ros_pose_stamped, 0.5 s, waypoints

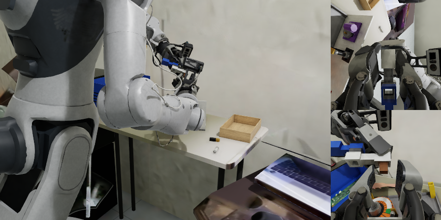R 384 -160 210, 79 54 31, 62 -72 -32, 31. L 409 -140 230, -7 -81 -58, -24 -55 80, 19. Camera -517 -756 445, 75 58 -32, 61 -79 0
right_pose: {position: {x: 0.3845, y: -0.1602, z: 0.2100}, orientation: {x: -0.584, y: -0.077, z: -0.721, w: 0.366}}
right_gripper: {position: 0.0308}
left_pose: {position: {x: 0.4091, y: -0.1397, z: 0.2300}, orientation: {x: 0.880, y: -0.124, z: 0.027, w: 0.457}}
left_gripper: {position: 0.0192}

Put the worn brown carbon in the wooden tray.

right_pose: {position: {x: 0.3843, y: -0.1589, z: 0.2103}, orientation: {x: -0.584, y: -0.077, z: -0.720, w: 0.367}}
right_gripper: {position: 0.0000}
left_pose: {position: {x: 0.4100, y: -0.1399, z: 0.2304}, orientation: {x: 0.880, y: -0.123, z: 0.027, w: 0.458}}
left_gripper: {position: 0.0000}
